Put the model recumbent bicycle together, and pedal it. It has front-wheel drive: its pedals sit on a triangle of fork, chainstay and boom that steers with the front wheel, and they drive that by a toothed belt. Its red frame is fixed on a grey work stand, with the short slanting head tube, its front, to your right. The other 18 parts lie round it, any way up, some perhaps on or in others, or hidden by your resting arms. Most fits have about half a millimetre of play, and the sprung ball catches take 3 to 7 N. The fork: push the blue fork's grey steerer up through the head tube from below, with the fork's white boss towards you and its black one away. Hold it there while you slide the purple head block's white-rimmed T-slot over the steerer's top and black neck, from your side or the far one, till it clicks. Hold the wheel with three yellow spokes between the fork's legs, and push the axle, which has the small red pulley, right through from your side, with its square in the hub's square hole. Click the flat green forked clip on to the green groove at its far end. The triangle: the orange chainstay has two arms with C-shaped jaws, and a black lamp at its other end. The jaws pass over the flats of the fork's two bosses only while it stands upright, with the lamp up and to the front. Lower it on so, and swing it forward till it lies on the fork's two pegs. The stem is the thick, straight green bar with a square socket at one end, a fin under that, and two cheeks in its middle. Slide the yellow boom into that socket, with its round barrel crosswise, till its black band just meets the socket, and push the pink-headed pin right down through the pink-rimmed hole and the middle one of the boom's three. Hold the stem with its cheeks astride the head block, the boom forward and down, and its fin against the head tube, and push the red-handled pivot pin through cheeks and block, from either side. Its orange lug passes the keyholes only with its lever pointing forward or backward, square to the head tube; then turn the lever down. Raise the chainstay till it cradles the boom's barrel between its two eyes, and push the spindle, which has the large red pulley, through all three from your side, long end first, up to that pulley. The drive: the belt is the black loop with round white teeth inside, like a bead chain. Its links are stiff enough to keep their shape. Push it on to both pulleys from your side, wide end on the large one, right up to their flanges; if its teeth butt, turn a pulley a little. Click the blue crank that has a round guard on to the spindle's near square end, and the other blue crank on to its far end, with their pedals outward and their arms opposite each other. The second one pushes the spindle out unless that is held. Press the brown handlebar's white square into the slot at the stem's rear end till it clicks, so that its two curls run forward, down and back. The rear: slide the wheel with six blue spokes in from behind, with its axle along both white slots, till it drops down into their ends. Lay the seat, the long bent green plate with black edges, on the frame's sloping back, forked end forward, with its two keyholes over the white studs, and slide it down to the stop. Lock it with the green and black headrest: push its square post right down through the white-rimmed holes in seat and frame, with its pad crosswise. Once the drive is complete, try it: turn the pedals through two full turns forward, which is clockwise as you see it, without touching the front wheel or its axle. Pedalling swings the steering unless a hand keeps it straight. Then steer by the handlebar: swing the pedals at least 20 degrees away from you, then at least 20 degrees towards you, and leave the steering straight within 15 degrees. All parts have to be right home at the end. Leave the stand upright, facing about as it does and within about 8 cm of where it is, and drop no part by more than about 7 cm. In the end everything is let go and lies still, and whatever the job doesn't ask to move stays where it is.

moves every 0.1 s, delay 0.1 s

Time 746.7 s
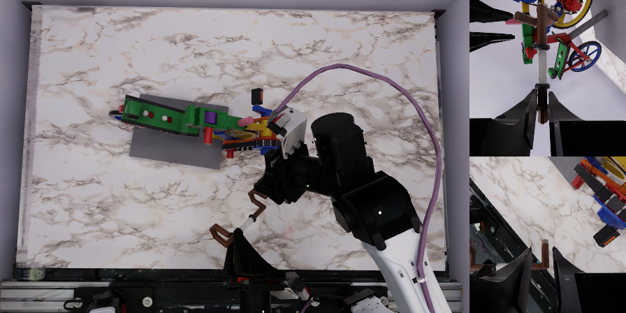C585 R513652252431570517566551555025 L503652227503535594453583471009

R500508495495498500500 L490493488503507515492
R500506497496498500500 L489488486504508516492
R500505498497499500500 L485483485505509517492
R500504499 L482478485507509519492
L475471486508510520492
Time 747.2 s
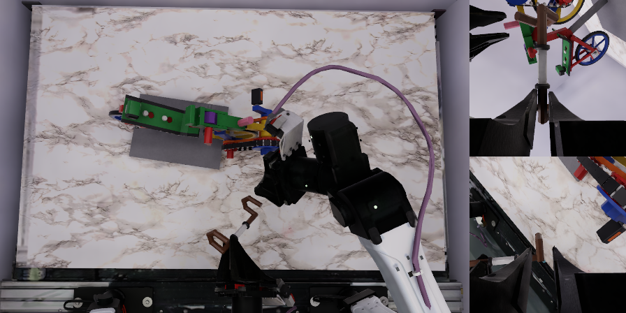C585 R513655250431572512565553554025 L500653222504535594434572476009

L468466486509511521492
L462462492507508512492
L459459498506504503492
L464464502504501497492
L468471505503498492492
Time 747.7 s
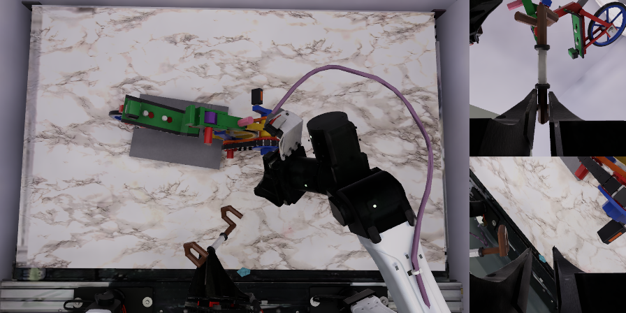C585 R513655250431571512565554554025 L489644220509532594426565485009

L471477508501496488492
L473481509499494484492
L474483510498492480492
L478486509497492477492
L482489508496492475492
